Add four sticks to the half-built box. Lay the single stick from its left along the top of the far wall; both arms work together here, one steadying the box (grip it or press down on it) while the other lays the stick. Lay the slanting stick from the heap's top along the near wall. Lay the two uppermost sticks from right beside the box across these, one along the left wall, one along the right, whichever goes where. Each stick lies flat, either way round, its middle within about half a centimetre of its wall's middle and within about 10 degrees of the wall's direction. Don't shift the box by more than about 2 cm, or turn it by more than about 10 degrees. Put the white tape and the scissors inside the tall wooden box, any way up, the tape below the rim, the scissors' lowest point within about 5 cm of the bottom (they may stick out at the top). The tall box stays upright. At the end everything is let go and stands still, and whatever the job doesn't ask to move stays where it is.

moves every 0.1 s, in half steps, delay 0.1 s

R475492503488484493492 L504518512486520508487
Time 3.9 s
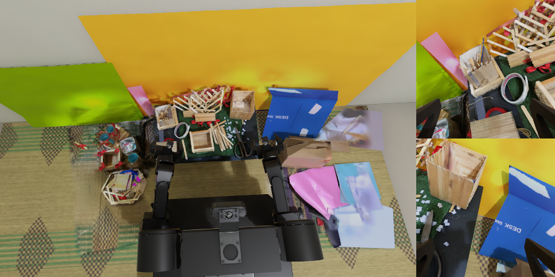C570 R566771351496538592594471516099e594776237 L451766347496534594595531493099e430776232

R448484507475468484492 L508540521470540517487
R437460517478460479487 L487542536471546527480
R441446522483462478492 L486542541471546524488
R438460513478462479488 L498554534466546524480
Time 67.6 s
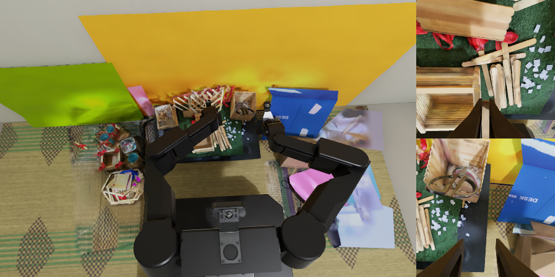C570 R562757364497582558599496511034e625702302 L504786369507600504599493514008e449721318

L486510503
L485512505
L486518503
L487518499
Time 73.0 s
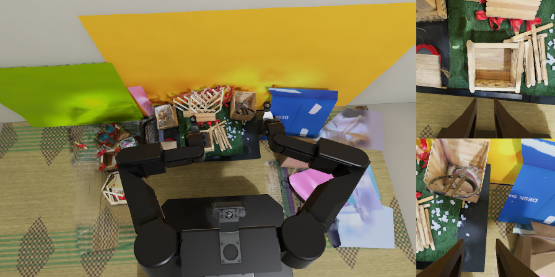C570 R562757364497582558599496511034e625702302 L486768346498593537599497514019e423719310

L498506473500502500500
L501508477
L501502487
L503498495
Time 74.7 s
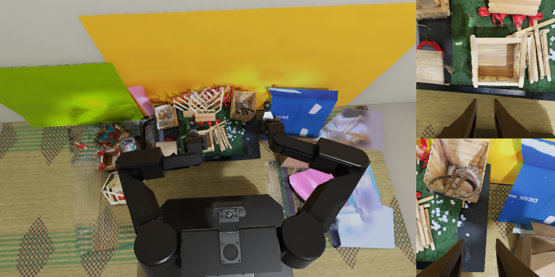C570 R562757364497582558599496511034e625702302 L485768342498593537599497513019e422723308

hold
hold
hold
hold
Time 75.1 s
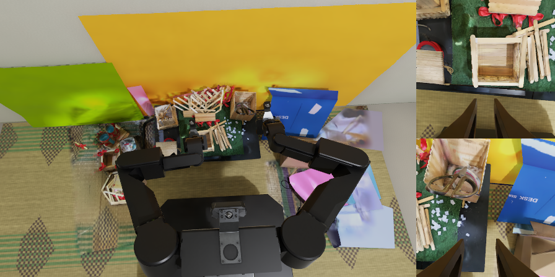C570 R562757364497582558599496511034e625702302 L485768342498593537599497513019e422723308

done
